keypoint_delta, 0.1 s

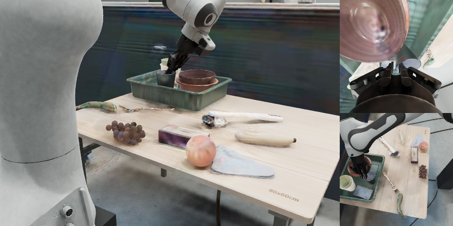R 1 261 1148, -49 86 13, -46 -13 -88, 16. Camera 363, 0 35 94, 100 0 0

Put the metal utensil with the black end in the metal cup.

R499500500503502504497500493
